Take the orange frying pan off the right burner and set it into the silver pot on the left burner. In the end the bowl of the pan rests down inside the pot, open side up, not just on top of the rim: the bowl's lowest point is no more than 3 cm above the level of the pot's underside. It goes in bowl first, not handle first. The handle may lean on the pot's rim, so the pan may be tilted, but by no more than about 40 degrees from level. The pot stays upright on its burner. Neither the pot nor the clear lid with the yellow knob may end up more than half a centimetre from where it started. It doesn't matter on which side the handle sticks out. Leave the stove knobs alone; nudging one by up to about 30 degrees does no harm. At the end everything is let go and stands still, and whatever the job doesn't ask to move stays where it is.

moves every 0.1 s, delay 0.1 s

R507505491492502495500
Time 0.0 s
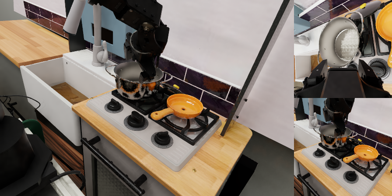C532 R498546349496575566444444561056

R514509483485503489500
R518513479482504486500
R518516478482504486500
R516519481482504487500
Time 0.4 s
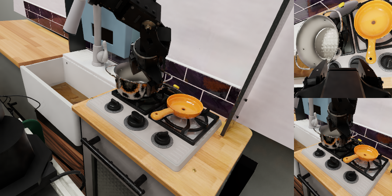C532 R504551342509587548442465574056

R514522484482503487500
R510522491485502489500
R507520497487502491500
R502513501493500496500
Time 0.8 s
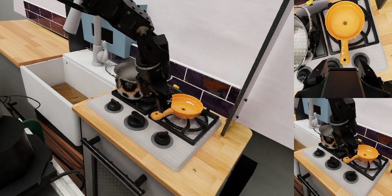C532 R510558335529592525444495583056

R499505503498498500500
hold
hold
hold
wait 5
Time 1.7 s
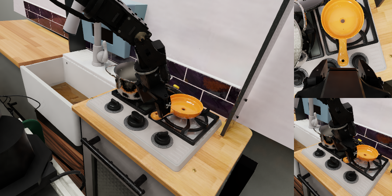C532 R510561335530593521444499583056

R502508502
R505516503499499500500
R506517504
R505516504
R504511503
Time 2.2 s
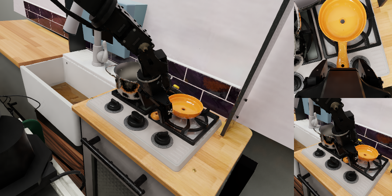C532 R512566336530593521444500583056

R502508502
R501503502501499499460
R501501501501499499460
R501500500500500500460
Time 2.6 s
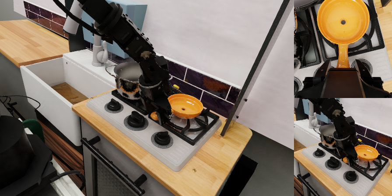C532 R513568337531593521443500582034

R500501500500500500476
R500501499500500500477
R501500500500501500478
R500501500500500500478
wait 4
R502491498
R504483497
R504464497
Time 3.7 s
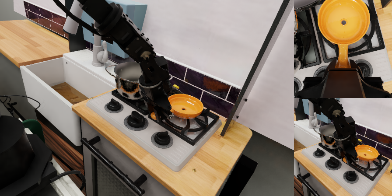C532 R512568337530593521443499582022

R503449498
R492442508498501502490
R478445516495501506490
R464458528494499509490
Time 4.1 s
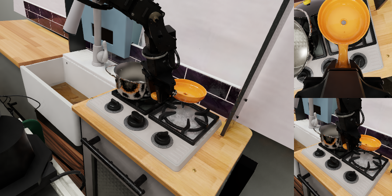C532 R510553337522596517444498583018

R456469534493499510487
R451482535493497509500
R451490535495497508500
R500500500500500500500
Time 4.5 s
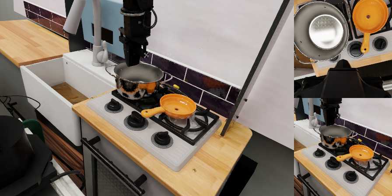C532 R493544350507599508445497583000

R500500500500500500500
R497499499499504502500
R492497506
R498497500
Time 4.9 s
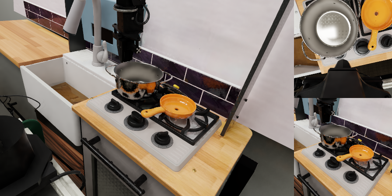C532 R491543352507599508444497583000

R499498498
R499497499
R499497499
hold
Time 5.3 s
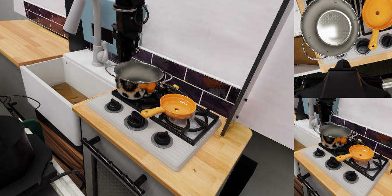C532 R490543352506600508444497583000

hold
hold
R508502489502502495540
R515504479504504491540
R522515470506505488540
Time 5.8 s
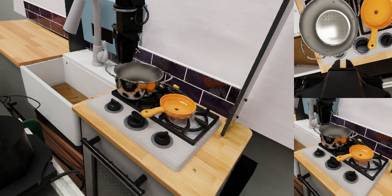C532 R492543350508599509446497584020

R524526465506504488526
R521534469505505489513
R519536476505506489500
R513530487503503493500
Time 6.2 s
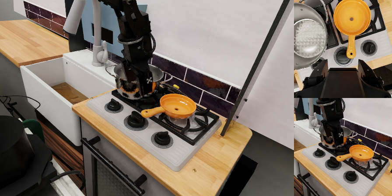C532 R501553339527595516451499587055

R508524493502502496500
R504514498
R500507498
hold
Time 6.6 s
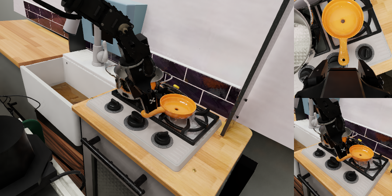C532 R504560336533593518453500588055

R501502500
hold
hold
hold
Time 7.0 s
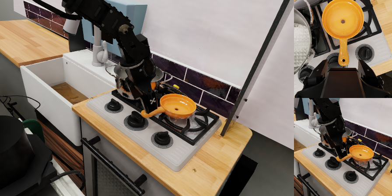C532 R504560336533592518453500588055

hold
hold
R503509500499499501500
R505516502
R505518503
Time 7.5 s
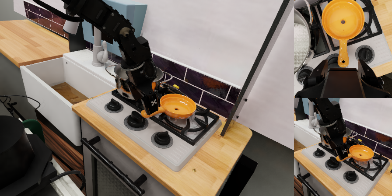C532 R505562337534592518452500588055

R504516502
R503512502
R502509502
R501504501500499500460
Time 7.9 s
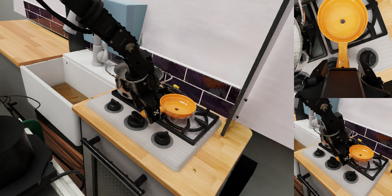C532 R507568337533593518452500588055

R500501501500499500460
R499500500500500500460
R500500500500500500476
R501499500501500500477
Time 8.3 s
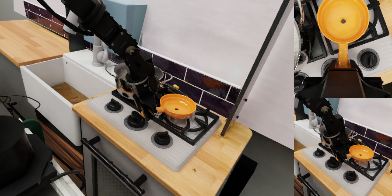C532 R507568338533593518451500587023

R500499500500500500478
R500500500500501500478
hold
hold
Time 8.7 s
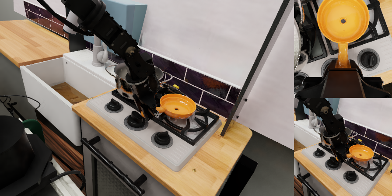C532 R507568338532593519451500587022

hold
hold
R503492498
R507484495
R509466494
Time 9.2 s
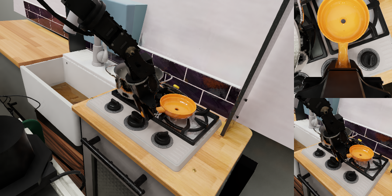C532 R507568337531593518452499587022

R510451493
R498442507499499501490
R483444517496499506490
R469457529494498509490
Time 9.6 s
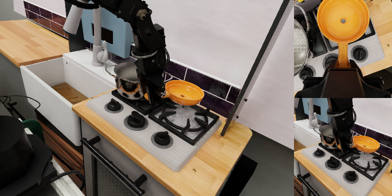C532 R506553336524596514454499589022

R461468537493497510490
R456481540494497510490
R455488541495496508490
R463497531496496506490
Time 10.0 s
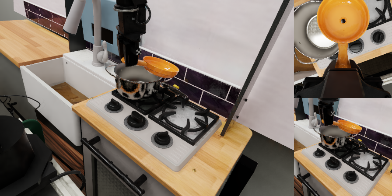C532 R491542349510599506455499589022

R473501523498496503490
R486501511
R496499504
R499497501
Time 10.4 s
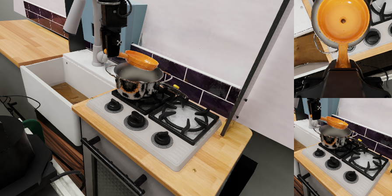C532 R482542356506600504452500588022

R500497501
R500497501
R500497501
hold
hold
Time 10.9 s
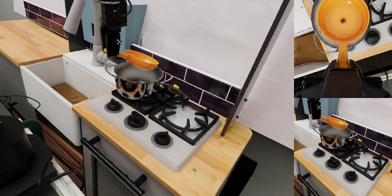C532 R482542356506600504452500587022

hold
hold
R501504501498500505490
R502508503496499510490
R504513503495498512490
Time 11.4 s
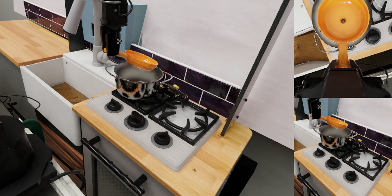C532 R482542357502600502451500587022

R507514502494499512490
R507515502494499512490
R507517502495498512490
R505516500497499508490
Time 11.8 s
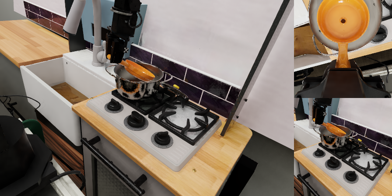C532 R483547358486599494449498586022

R503513500499500504490
R501508500
R500507499
R501504499
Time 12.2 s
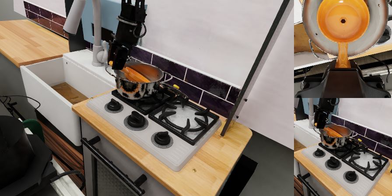C532 R484551358480598491449498586022

R501503500
R501502500
hold
R501502500
R501502499
hold
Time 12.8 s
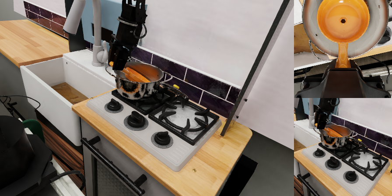C532 R485551359480598491449497586022

hold
hold
hold
R500500500500500500515
R500500500500500500515
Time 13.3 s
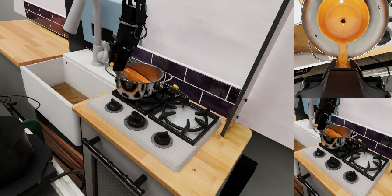C532 R485552358480598492449497586023

R500500500500500500513
hold
hold
hold
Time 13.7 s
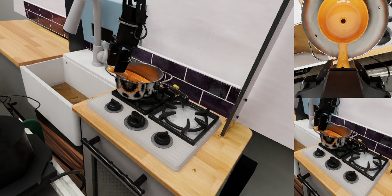C532 R485552358480598492449497586036

hold
R499492500500500500519
R499484499499500500519
R494472498500500500512
R491463496
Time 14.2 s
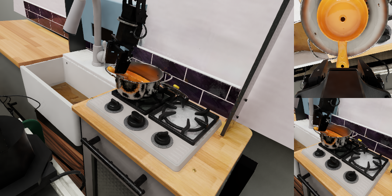C532 R484550358479597490448497586054

R489465495
R489472496
R492485497
R496493500
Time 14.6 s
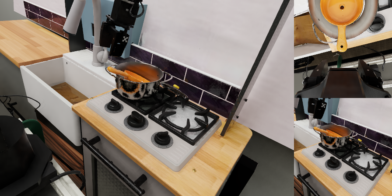C532 R481539355479597491449497586055

R498497501
R498497501
R498497501
R498497501
R498498500
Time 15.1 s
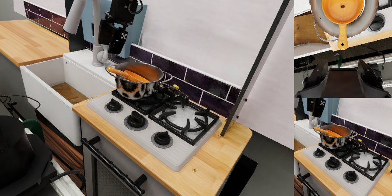C532 R481538355479597491449497586055

hold
hold
hold
hold
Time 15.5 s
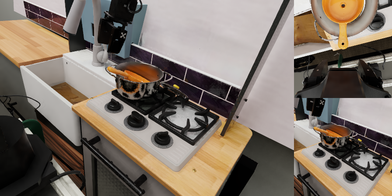C532 R480538355479597491449497586055

hold
hold
hold
hold
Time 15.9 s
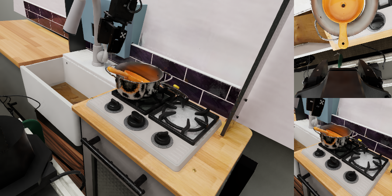C532 R480538355479597491449497586055

hold
hold
hold
hold
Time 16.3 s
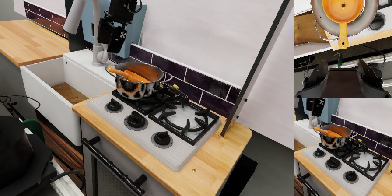C532 R480538355479597491449497586055

hold
hold
hold
hold
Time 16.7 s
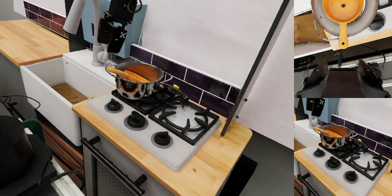C532 R480538355479597491449497586055

done
